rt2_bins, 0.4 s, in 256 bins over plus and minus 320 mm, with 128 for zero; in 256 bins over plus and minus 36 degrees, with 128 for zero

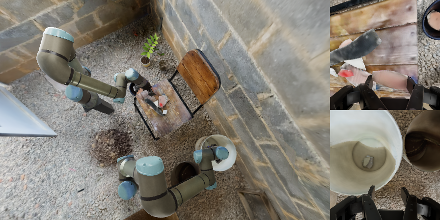R 594 -500 455, -6 0 -100, -100 -3 6, 57. L 500 139 488, 28 -27 -92, 21 95 -21, 70. Camera 387 -241 1620, 10 16 -98, 84 -54 -1

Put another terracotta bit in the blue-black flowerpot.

0 128 128 128 128 128 128 87 107 194 117 141 156 169 90
